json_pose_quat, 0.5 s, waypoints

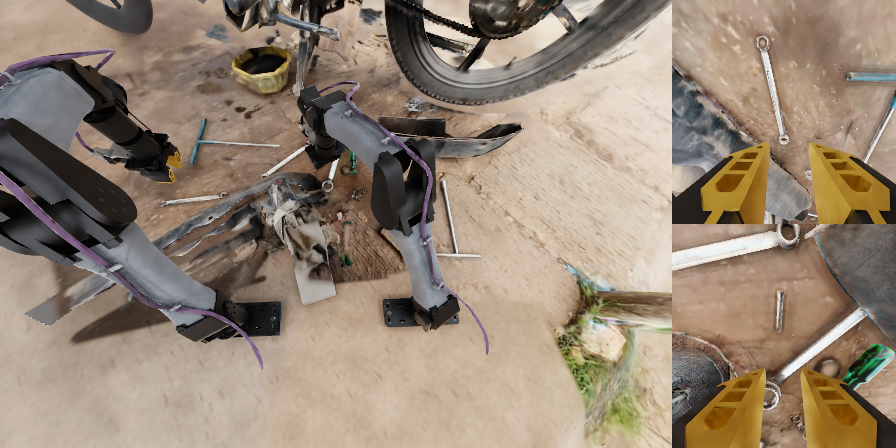R 470 16 55, 21 6 -98, 50 -86 5, 30. L 389 434 130, 1 6 -100, 100 -3 1, 35. Camera 60 3 589, 33 -3 -94, -4 -100 2
{"right": {"position": [0.470, 0.016, 0.055], "rotation": [0.004, -0.959, -0.261, -0.110], "gripper": 0.030}, "left": {"position": [0.389, 0.434, 0.130], "rotation": [0.018, -0.719, -0.695, -0.024], "gripper": 0.035}}

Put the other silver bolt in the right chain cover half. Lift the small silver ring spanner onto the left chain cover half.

{"right": {"position": [0.486, 0.029, 0.083], "rotation": [0.044, -0.954, -0.243, -0.171]}, "left": {"position": [0.367, 0.515, 0.099], "rotation": [0.002, -0.667, -0.745, -0.010], "gripper": 0.036}}
